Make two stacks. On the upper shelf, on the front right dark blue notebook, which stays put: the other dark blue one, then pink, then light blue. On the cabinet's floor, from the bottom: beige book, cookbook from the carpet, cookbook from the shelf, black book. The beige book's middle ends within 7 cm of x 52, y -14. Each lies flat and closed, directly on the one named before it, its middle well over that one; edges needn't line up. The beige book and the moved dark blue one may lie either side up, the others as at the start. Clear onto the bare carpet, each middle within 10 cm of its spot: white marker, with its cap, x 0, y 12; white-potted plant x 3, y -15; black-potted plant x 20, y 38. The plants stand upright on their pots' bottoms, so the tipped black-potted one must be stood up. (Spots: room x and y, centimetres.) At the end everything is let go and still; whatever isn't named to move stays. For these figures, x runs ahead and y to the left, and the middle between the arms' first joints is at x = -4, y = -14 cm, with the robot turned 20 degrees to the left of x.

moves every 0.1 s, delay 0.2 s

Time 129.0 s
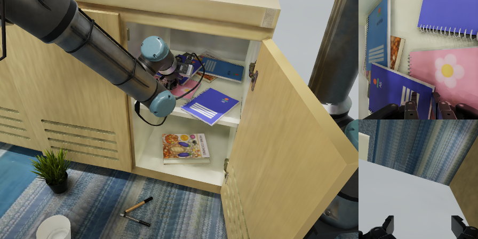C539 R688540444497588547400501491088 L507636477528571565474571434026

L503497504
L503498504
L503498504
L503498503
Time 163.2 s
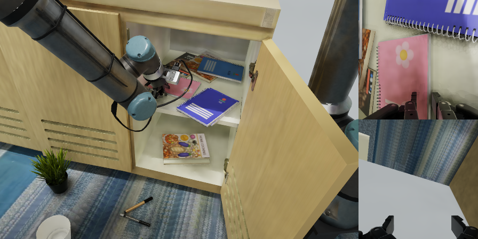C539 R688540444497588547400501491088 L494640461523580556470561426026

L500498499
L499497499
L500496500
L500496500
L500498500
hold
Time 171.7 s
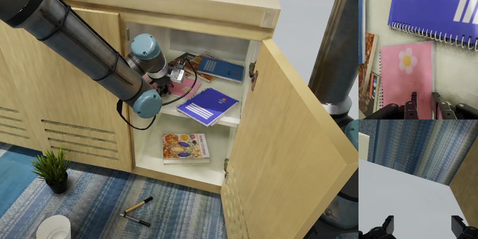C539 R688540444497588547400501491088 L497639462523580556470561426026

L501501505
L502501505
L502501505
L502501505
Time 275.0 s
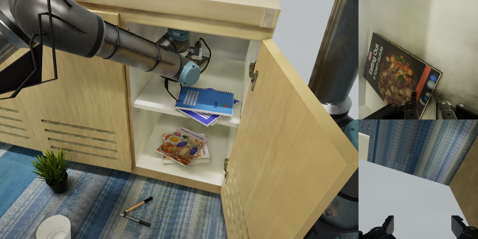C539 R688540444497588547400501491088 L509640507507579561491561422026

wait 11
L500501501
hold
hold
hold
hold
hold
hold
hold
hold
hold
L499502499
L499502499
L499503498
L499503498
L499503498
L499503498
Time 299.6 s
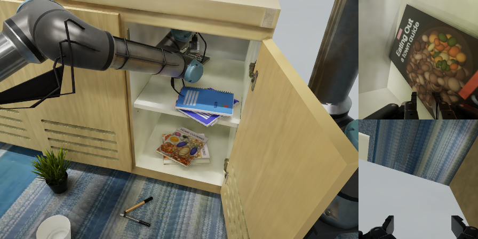C539 R688540444497588547400501491088 L502637526496570571505571430026

L493504478
L493504477499498500500
L500500500500500500500
hold
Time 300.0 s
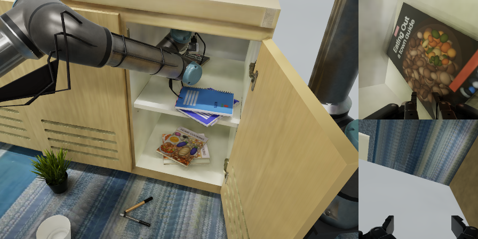C539 R688540444497588547400501491088 L501637523495570571506571430026

L502499504
L502499505
L501499504
L501500502
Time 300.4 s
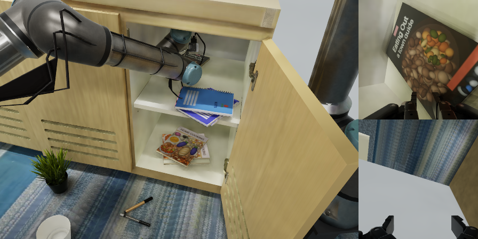C539 R688540444497588547400501491088 L501637523495570571506571430026

hold
hold
hold
L501498497499504503500
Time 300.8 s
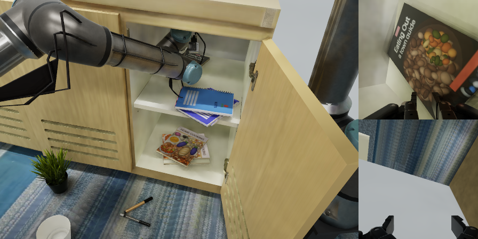C539 R688540444497588547400501491088 L501637523495570571505571430026

L501495494498507505500
L502493490496512509500
L503490486495516512500
L505490482495521515500
L506492479494525517500
L507494477494527518500
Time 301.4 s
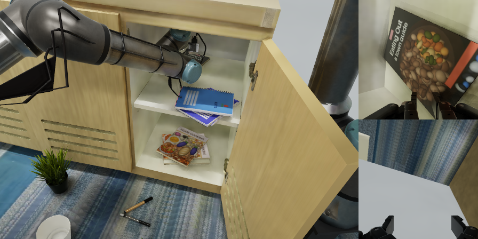C539 R688540444497588547400501491088 L501636521496572569495569428026

L507496476494529519500
L507497477494529518500
L507499478495528518500
L506500480496526516500
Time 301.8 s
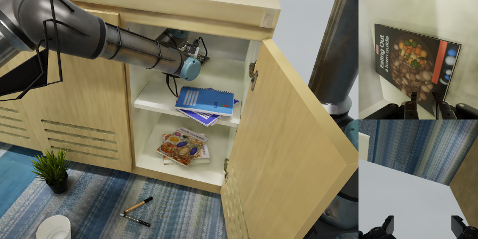C539 R688540444497588547400501491088 L503636515500576565465561429026

L506501482497524515500
L504505486498521513500
L503508490499518512500
L504510496499514509500
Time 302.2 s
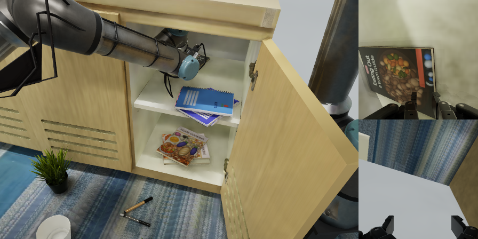C539 R688540444497588547400501491088 L504636511503578562445554436026

L504510500500510507500
L505508503500506504500
L505507505500503503500
L504503504
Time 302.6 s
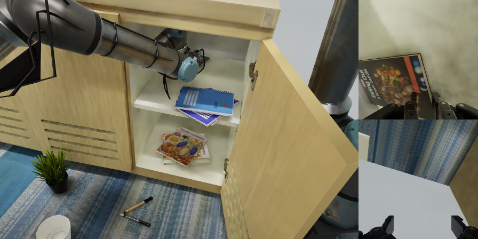C539 R688540444497588547400501491088 L505638510504579561433548443026

L502502503
L501501502
hold
hold
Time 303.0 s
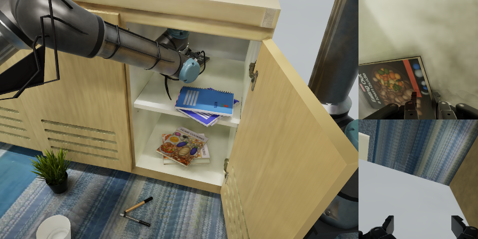C539 R688540444497588547400501491088 L506640511504579561431547444026

hold
hold
hold
L500499501
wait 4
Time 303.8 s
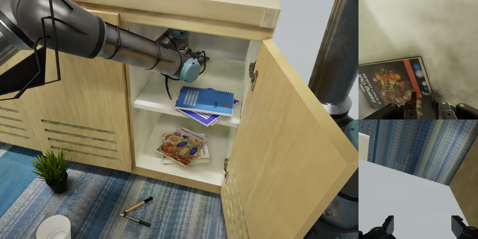C539 R688540444497588547400501491088 L506640511504579561431546444027

hold
L500498501
L500497501
L500496501
L500495501
L500494502500500498500
L500493502499500497500
L500491502498500495500
L500490502497500493500
L500489502496500492500
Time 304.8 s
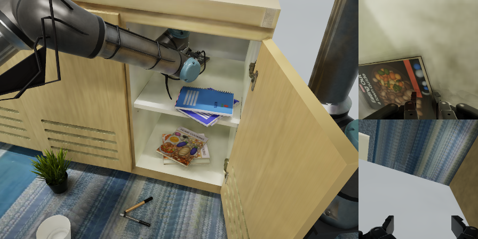C539 R688540444497588547400501491088 L506640511504580560431546444027

L499488502496500491500
L499489501495500491500
L500492500496500493500
L500493500498500495500
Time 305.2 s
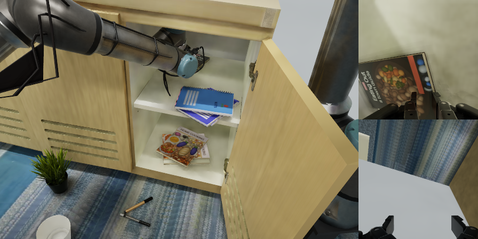C539 R688540444497588547400501491088 L506638512509581558434548443027

L500495500499500497500
L497495502
L500500500500500500500
hold
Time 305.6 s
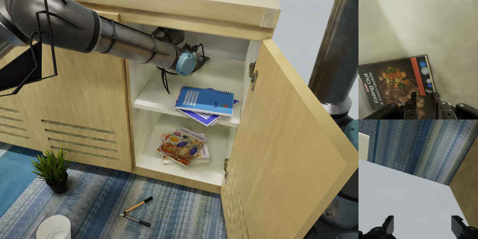C539 R688540444497588547400501491088 L507638511512582556436549442027

L501500500
L502500500
hold
hold
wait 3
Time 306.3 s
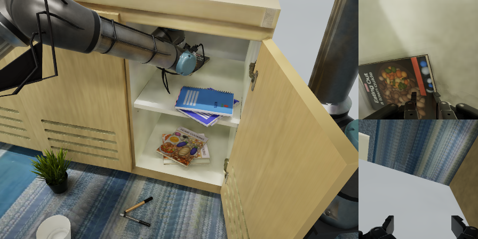C539 R688540444497588547400501491088 L507638511512582556436549442027

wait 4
L498500498501499502500
L496499497503499504500
L495498495504498505500
L495497496504499505500
L496497497504499504500
L496498498503499504500
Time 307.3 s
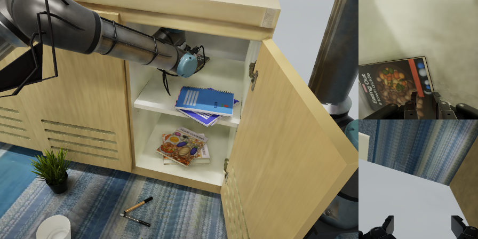C539 R688540444497588547400501491088 L507638510509581558435548442027

L496499498503499503500
L496500499503499503500
L496500499502499503500
L496500499502499503500
